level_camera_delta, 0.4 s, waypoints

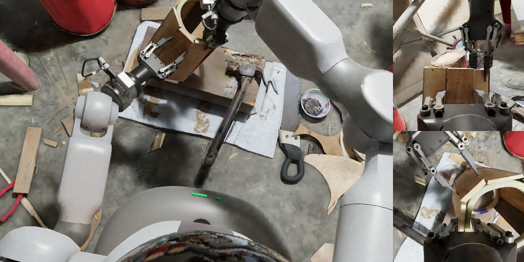R 23 927 468, -28 96 2, -12 -6 99, 24. L -51 924 461, 61 31 73, 70 21 -68, 52. Camera 1265, 0 97 24, 100 0 0

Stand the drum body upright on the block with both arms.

R494498497509490485476 L496512492507489480458
